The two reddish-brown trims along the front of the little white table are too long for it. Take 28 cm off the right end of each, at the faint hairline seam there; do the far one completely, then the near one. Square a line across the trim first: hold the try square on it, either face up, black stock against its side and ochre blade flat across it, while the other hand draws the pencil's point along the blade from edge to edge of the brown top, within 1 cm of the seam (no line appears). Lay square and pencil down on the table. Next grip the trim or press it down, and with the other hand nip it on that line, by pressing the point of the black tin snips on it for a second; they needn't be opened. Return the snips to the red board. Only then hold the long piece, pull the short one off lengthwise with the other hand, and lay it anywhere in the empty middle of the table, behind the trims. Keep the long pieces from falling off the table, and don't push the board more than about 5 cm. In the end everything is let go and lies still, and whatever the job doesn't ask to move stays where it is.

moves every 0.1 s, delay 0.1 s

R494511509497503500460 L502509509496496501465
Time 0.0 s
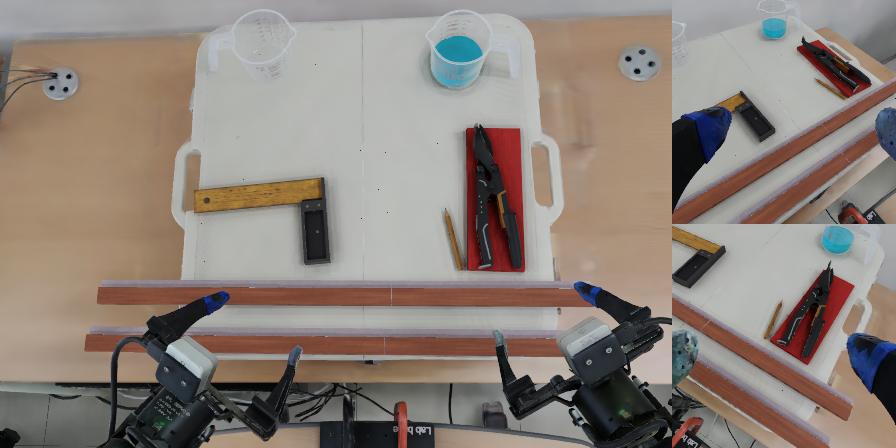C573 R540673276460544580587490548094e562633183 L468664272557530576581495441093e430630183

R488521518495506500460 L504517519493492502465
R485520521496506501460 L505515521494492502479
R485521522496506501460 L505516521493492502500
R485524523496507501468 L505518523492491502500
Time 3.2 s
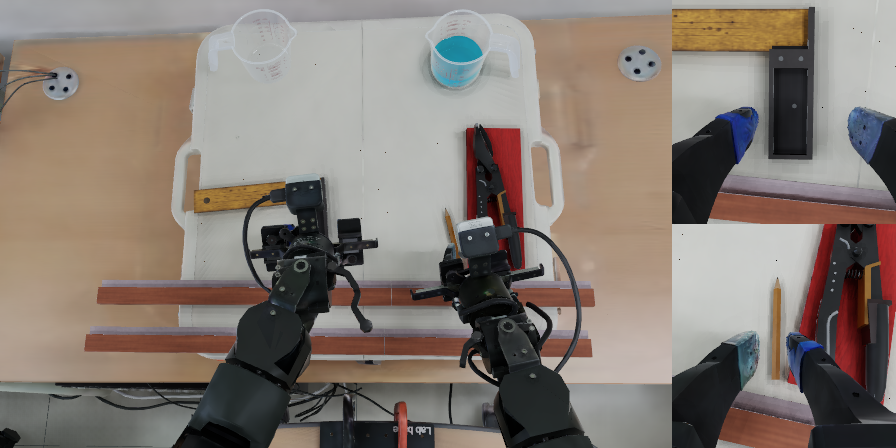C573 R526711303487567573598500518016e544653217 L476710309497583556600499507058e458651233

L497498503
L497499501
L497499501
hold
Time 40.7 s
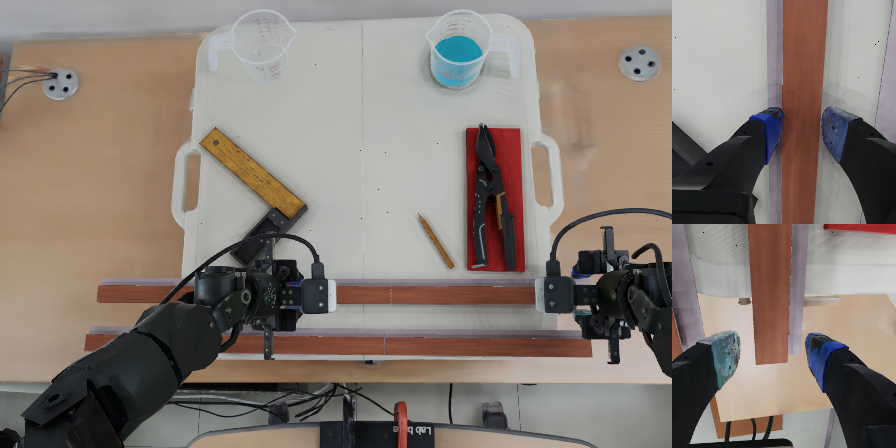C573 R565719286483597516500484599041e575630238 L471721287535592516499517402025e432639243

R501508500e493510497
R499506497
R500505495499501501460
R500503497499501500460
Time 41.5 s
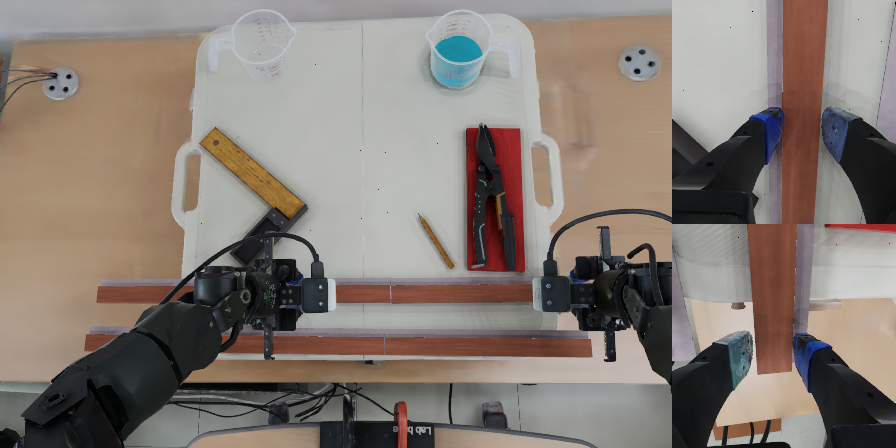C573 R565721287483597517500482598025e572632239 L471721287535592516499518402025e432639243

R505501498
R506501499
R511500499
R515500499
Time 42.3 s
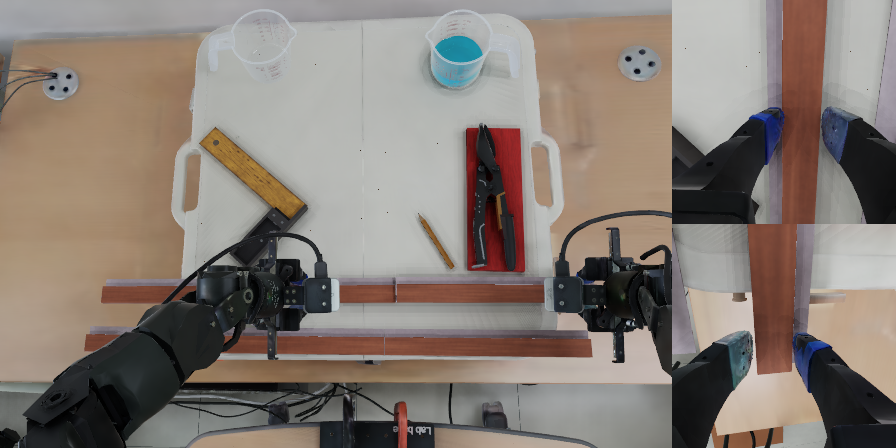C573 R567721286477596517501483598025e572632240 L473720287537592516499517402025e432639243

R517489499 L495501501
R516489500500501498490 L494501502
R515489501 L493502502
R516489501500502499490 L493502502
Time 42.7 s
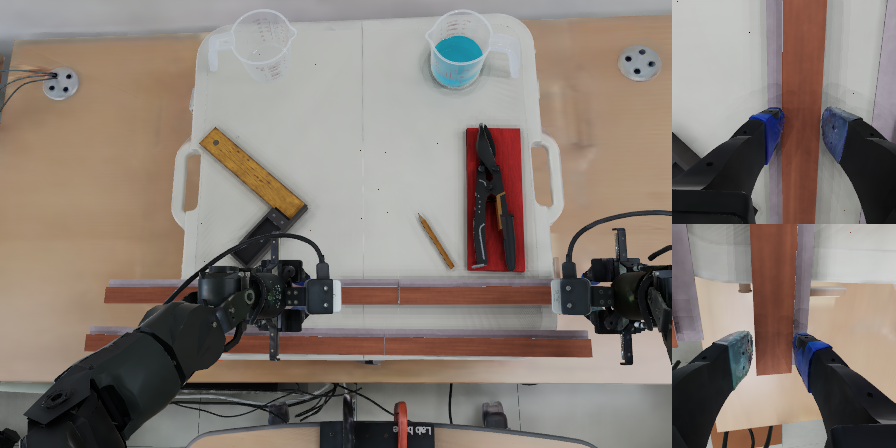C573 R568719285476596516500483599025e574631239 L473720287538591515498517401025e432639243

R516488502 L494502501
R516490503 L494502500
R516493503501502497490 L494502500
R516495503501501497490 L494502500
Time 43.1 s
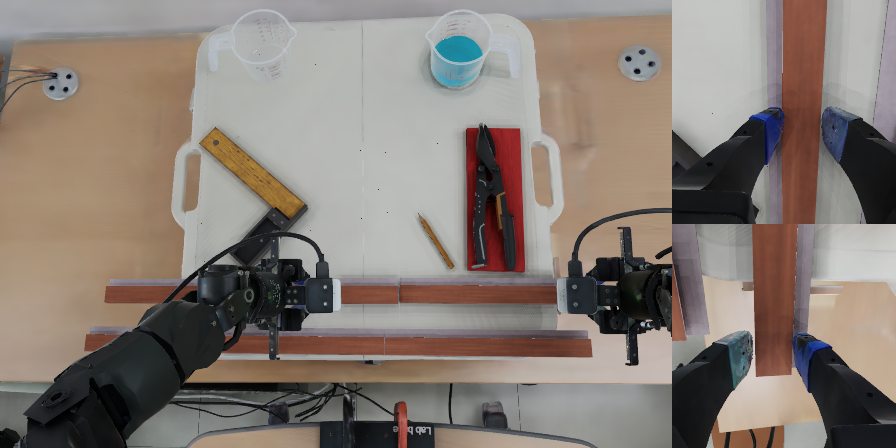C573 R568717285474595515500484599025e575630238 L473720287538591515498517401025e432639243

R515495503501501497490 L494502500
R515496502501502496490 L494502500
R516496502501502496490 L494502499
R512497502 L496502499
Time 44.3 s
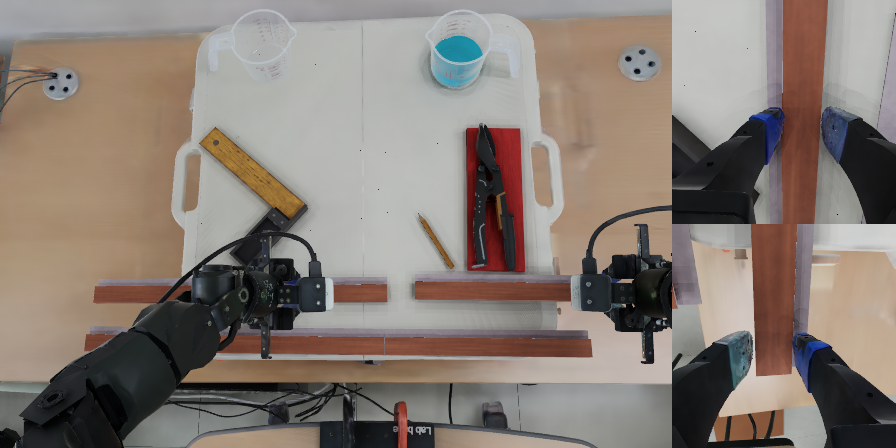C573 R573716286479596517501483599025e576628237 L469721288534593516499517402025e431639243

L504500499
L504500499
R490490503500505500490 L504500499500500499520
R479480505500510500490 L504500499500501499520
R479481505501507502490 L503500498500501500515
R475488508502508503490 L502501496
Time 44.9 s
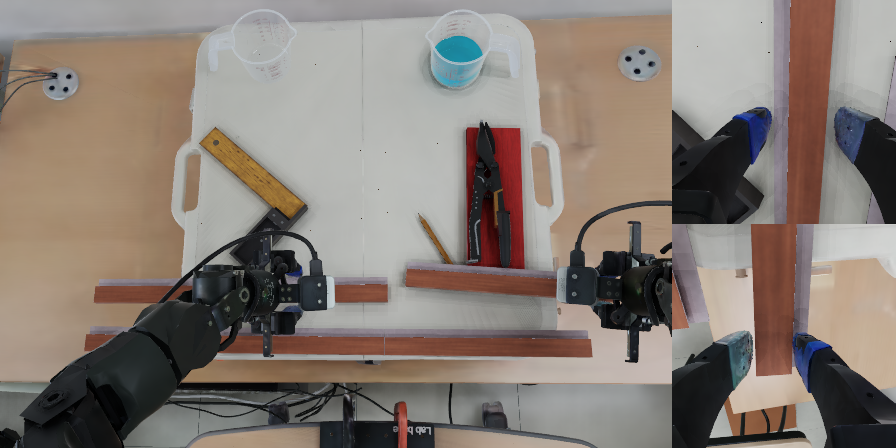C573 R568712286481597517509484598025e578628235 L470721288535592518500519402042e431639243

R473494508500512500490 L501501497
R467497505500512500490e496504504
R460499506500511502490e493505508 L500493500499498499500
R463501506499511500490 L499486501499495498500
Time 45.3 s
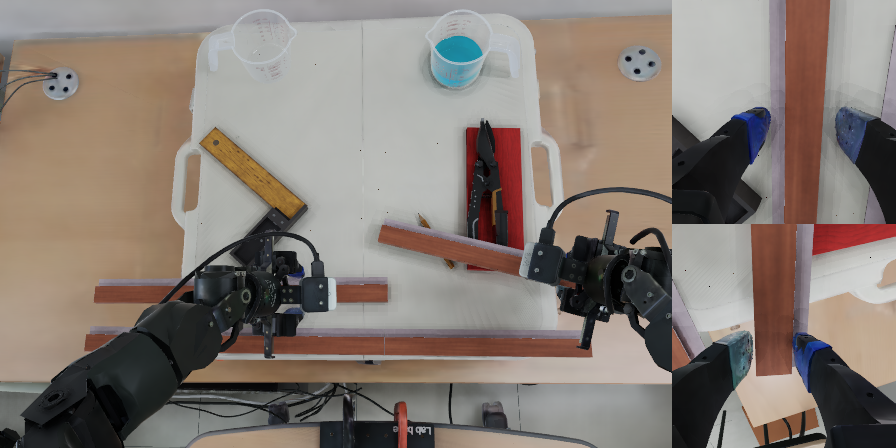C573 R558709290484596521527484595025e577629235 L471721287535592516499518402043e431639243

R463499511501512500490 L497480506501493497500
R461499511501512501490 L492478513503490497500
R461500509501512501490 L493478515503488496500
R461501508501512501490 L493480514502487496500
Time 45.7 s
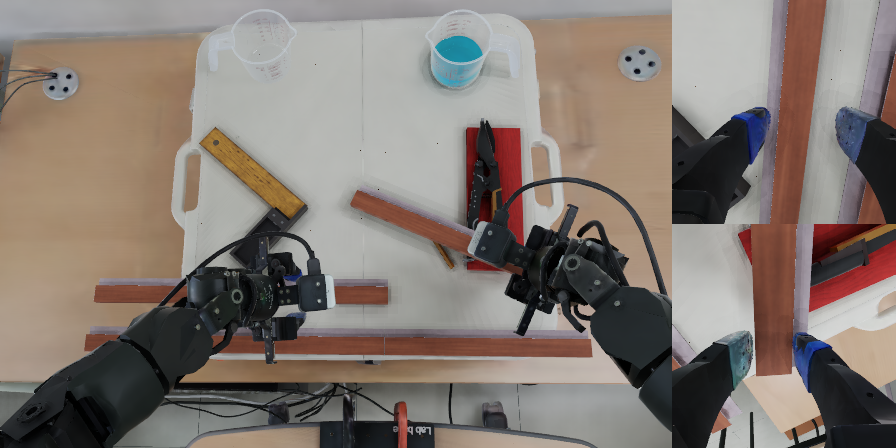C573 R544709294489596525544482588025e571634238 L471715286537591516508514401043e428638240

R461502507500512501490 L492482517502486496515
R462502507499512501490 L490484519502486496515
R464501508500513501490 L488486518502487496508e491490502
R465501509500513501490 L486489520502487496500e492491504
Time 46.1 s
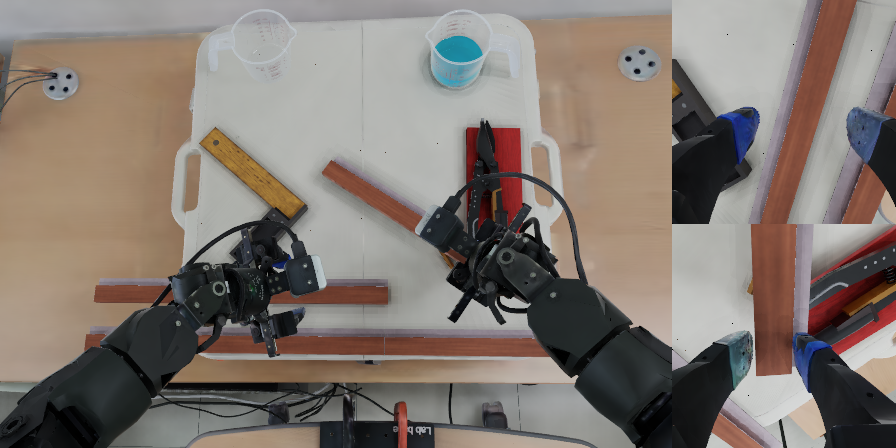C573 R529710296493596526559483579025e561640242 L470711288540589521526511404057e425637238

R464500510500513500490 L484491522503487497500
R464500511500513500490 L485491524503486497500
R464500511501513500490 L484491524502486497500
R465500511501514500490 L483492524502485496500
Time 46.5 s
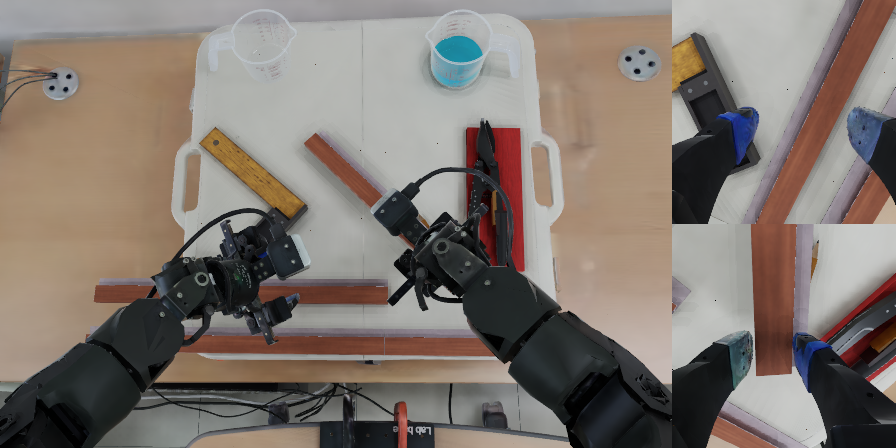C573 R514710300497596527573484566025e548643246 L467709293541587526541508409057e424636239

R466499510500513500490 L484492524502486496500
R480508507500507500490 L482492526502484496500
R494518504 L482491529502481494500
R505522501 L481491531502480494500
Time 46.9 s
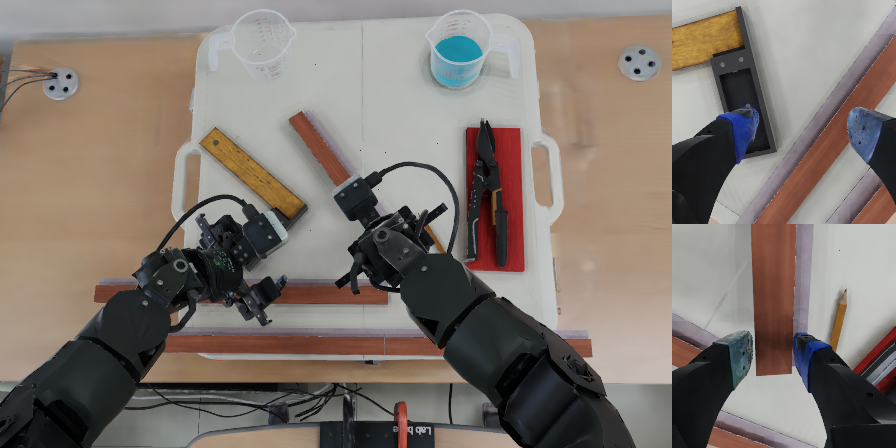C573 R503713303499596528581485556025e535643250 L461709298541585532558503419057e425636239

R505519500 L480491531502480494500
R501513501 L487497523502487496500
R502512500 L492503516502495499500
R503509499 L496501511502498500500
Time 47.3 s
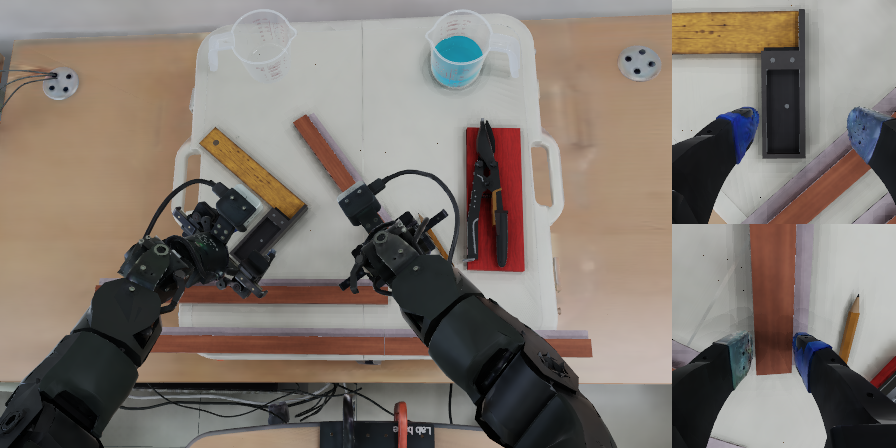C573 R503719303500596528582484555025e530642250 L456709305540583540573498431057e427637240

R503506499 L495497510503498501500
R503503499499500499518 L495494509503498501500
R503502499499500499518 L496494508
R503501499500500499515 L496494508
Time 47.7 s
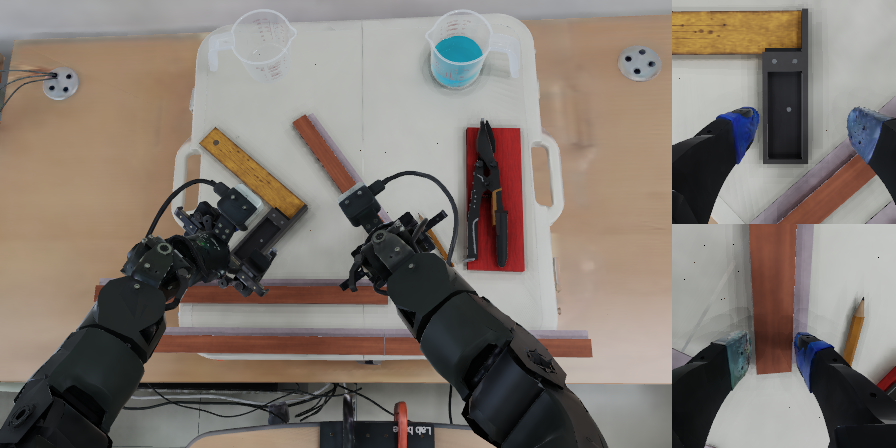C573 R504721303500596528582484555033e527641251 L457710306540583540573498432057e428637241

R502501499 L496494509
L496495507
L497497505
L498498502
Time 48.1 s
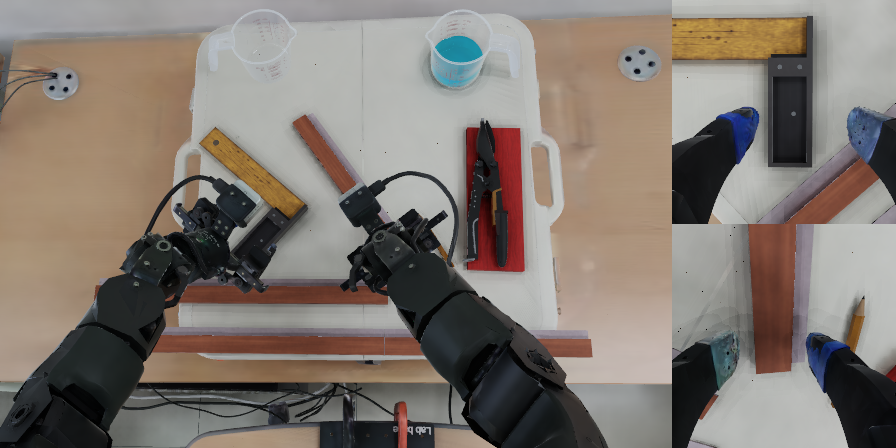C573 R504721303501596528582484555042e528641251 L456709307539582541573499432057e428637242

R502488500503500502500
R503476500505500506500
R507474499509500511480
R510476497512501513480 Le498496503
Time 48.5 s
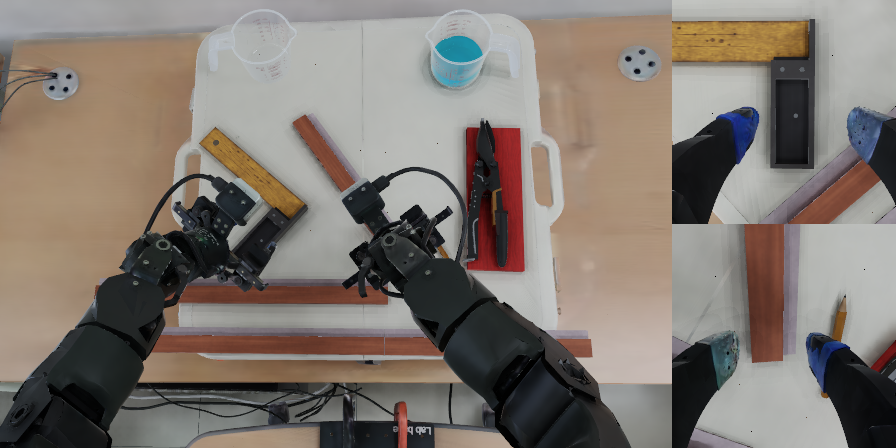C573 R504714304495594533582485555038e537643248 L456709308539582542574499432057e428637242

R517485494512502514489e547505475 Le498496504
R522491493512501515500e543502473
R530498492512501513500
R528502490510501512500
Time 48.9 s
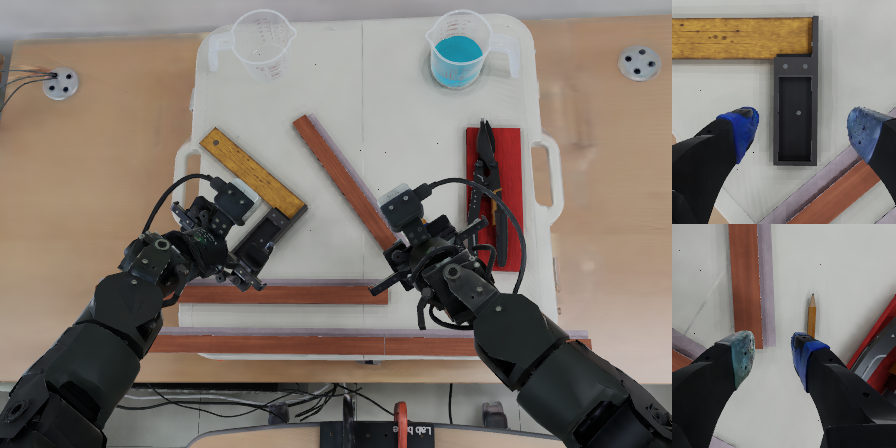C573 R510708304478583551585492551023e553646239 L456709308538582542574500432057e427636242

R520503491506501507500
R516502493505500506500
R512500495506500508500
R516502495505501506500
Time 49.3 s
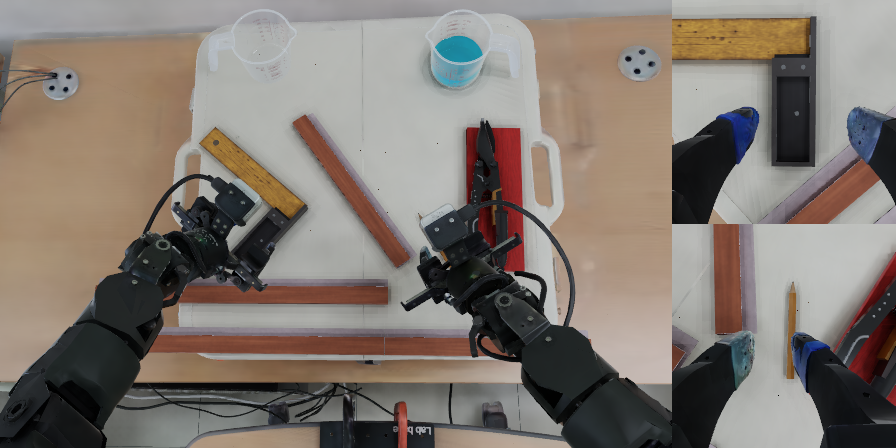C573 R517708302468573560586497550023e561645231 L456709308539582542574500432057e427636242

R514503495503501505500
R512503496502501504500
R509503497
R505506498
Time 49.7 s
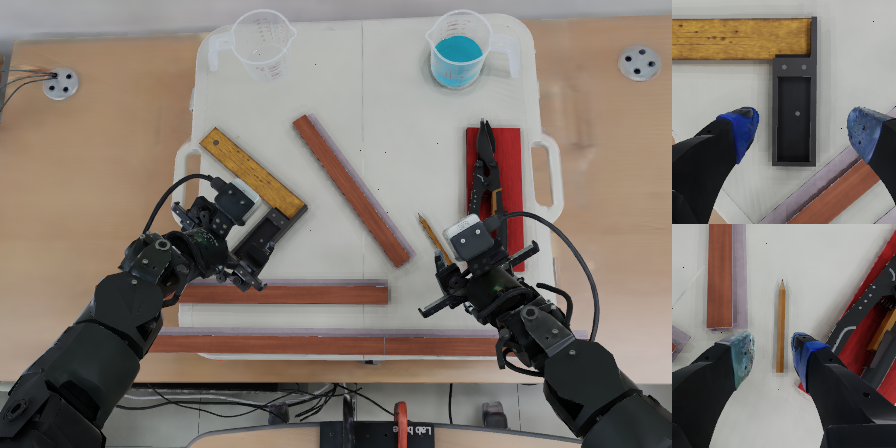C573 R521707301463567564587500550023e563645228 L456709308539582542574500432057e427636243

R502508500
R501509500
R498507500
R498503501
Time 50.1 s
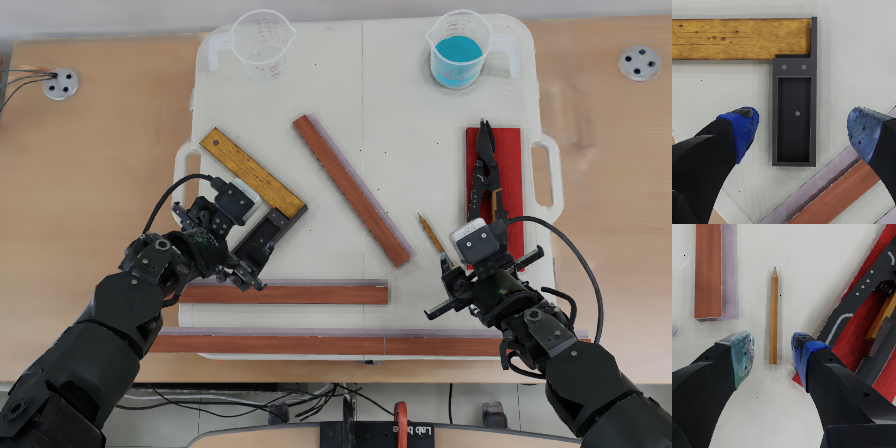C573 R523710300464568564587500549023e563645227 L456709308539582542574500432057e427636243

R498501501
R497499501
R498500500
R498500500
R498500500
hold
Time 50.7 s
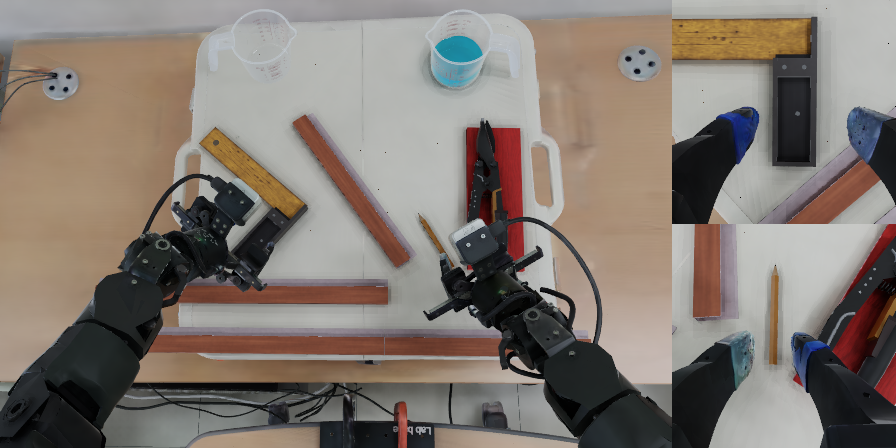C573 R523711300464568564587500549023e562645228 L456709308539582542574500432057e427636243

hold
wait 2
R498509503 L501509502
R496518506 L501518504
R495520506 L502522503
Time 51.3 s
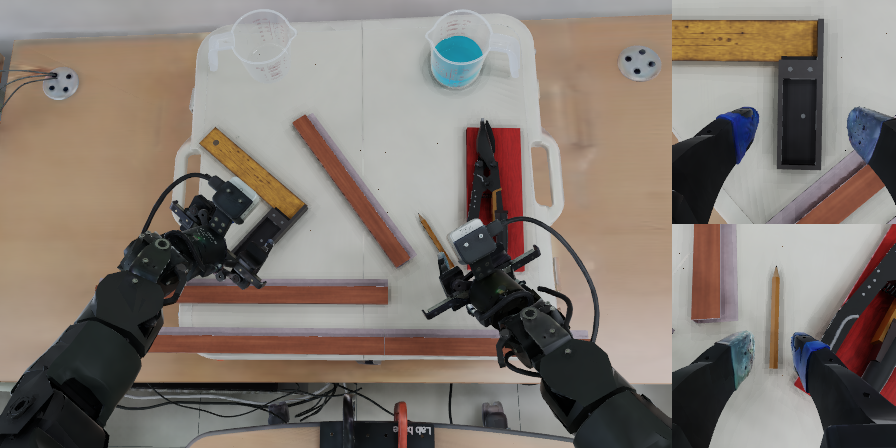C573 R522713301463567564587500549023e561646229 L455711309539581543574500433057e429637244

R495518507 L503520502499499500500
R498514505 L500515501
R500511502 L500513499
R502508500 L500509499
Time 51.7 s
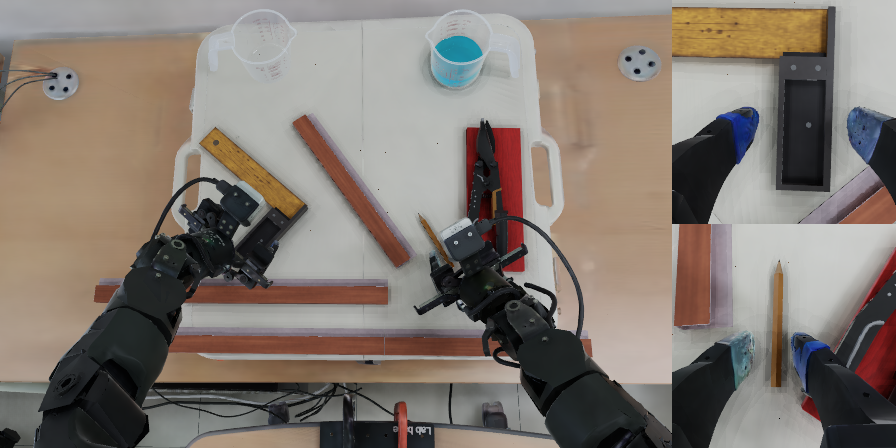C573 R520719304463567564587501550023e554648233 L456717310538581544575500434057e436639248

R504507498 L502506498
R505506497499501498478 L502503498499501501460
R506505497499501498478 L502502499499501501460
R504504497499501499491 L503502499499501500460
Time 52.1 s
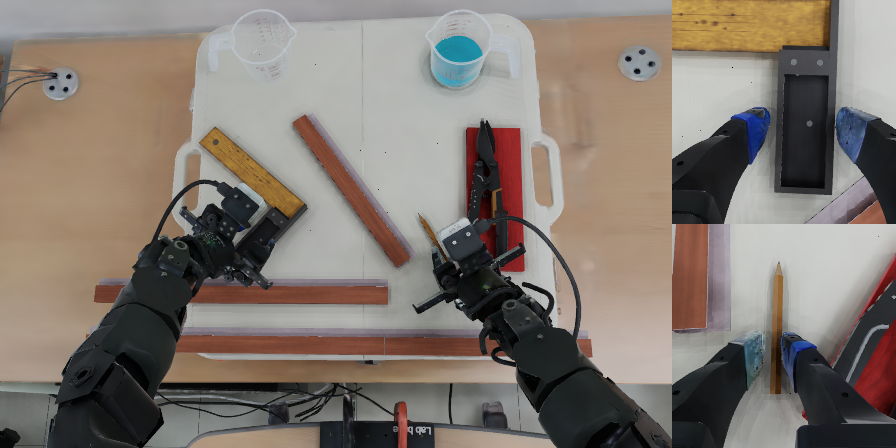C573 R519720304463566565587500549005e553648234 L455719310538582543575500434040e439639249

R503504497 L503501499499501500463
R503504497 L502502498499501501463
R503503498 L502501498500501500463
R502490494496498497500 L504489493500504500490
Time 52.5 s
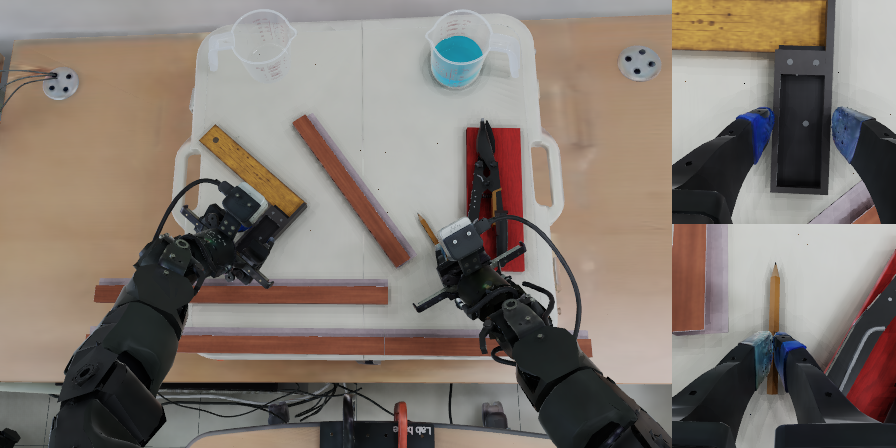C573 R520720305463566566587500549000e553648234 L456719310538582543575500434038e438639249

R501477491494496495500 L506477489500507500490
R499470486494493494500 L510474481501512499490
R495468484493490493500 L515478476502515499490
R494477489495493496500 L514487481501511498490
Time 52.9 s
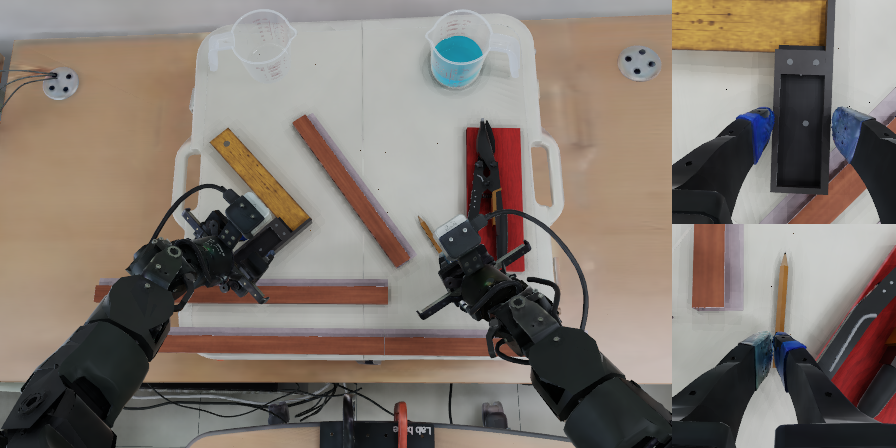C573 R520714299466577554583498555000e560645231 L458713303542583537565501424038e429637243

R494483485496493495500 L512494477500511499490
R494486477493492493500 L512498471500514501490
R493486482495493495500 L511498476500511500490
R493488481495493495500 L513498475500511499490
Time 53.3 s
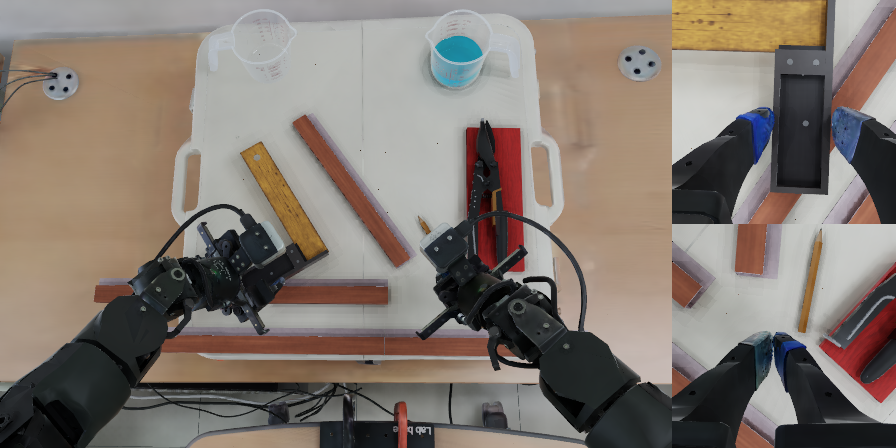C573 R519709291469585542577497564000e566642230 L463711293547584529552501414038e423635239

R493488475493492493500 L514498471501514499490
R493488480495493495500 L512497476500511499490
R492487481495492496500e501500497 L513498474499512499490
R493487477493491494500e500501498 L514498470500514500490
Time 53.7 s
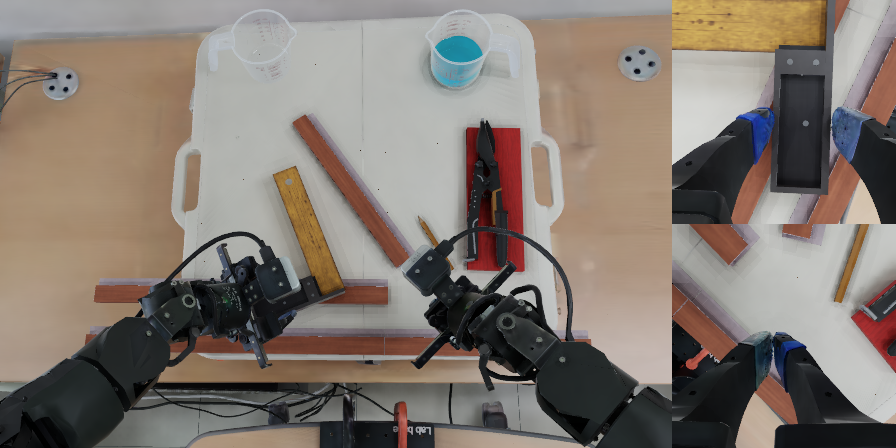C573 R517706280474592528570498571000e567641230 L468711283551584520536501407038e421634236

R492488482495494496500 L512498475500511499490
R490489479495493496500 L513498474500511499490
R490489474493491494500 L512498472500513500490
R488489479494492496500 L512497475500511499490
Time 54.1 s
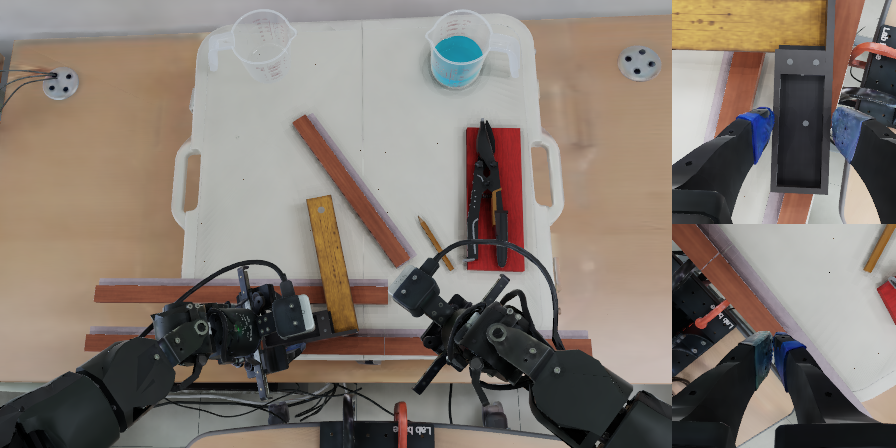C573 R517703271483597515563499578000e567641230 L472711272553584511519501402038e419633234

R490494494499496500500 L511498479500509499490
R493499503 L509498481500508499490
R496502504 L508498483500507499490
R496502504 L506498486500506499490e500503493
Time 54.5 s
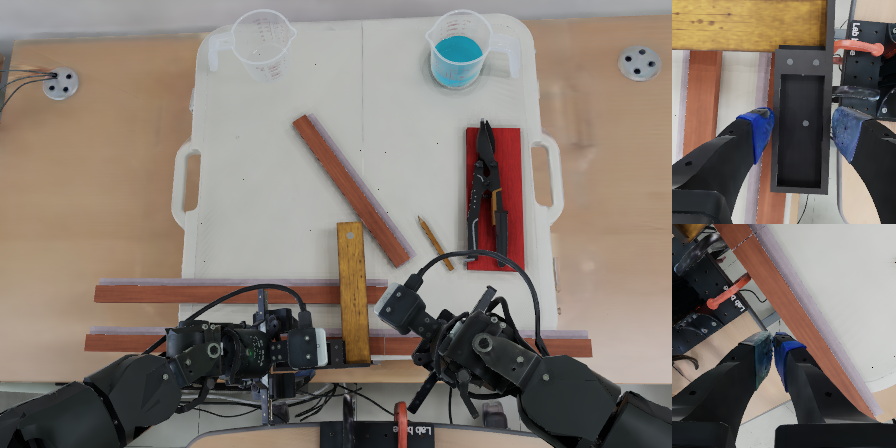C573 R515702267485598510559501581000e566642231 L476710264554584504506502400038e418633233

R496501503 L505498489499505499490e501504493
R495500503 L506498492499503499490
R495499502 L505498496
R495499502 L505500500
